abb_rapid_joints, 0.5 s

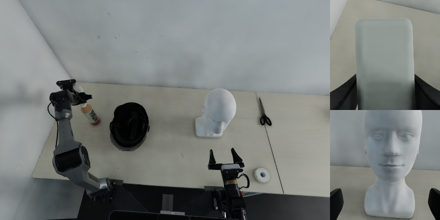R joints 7 1 1 -1 5 2, 187 -274 208, 99 12 -5, 12 -99 -1, 98. L joints 25 95 -91 -1 56 10, 402 475 268, 53 22 -82, 27 -96 -9, 51. Camera -85 -1 1012, 52 2 -86, 6 -100 2
T_ROB_R: MoveAbsJ [7.0,1.2,1.0,-1.4,4.6,1.8], vmax, fine, tool0;
T_ROB_R: g_MoveTo 98.4;
T_ROB_L: MoveAbsJ [24.8,95.3,-91.2,-1.4,56.0,10.4], vmax, fine, tool0;
T_ROB_L: g_MoveTo 50.9;

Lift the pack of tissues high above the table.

T_ROB_R: MoveAbsJ [11.3,5.3,-3.1,-2.6,6.0,-1.7], vmax, fine, tool0;
T_ROB_L: MoveAbsJ [19.3,86.5,-83.0,-6.1,50.8,22.7], vmax, fine, tool0;
T_ROB_L: g_MoveTo 10.6;
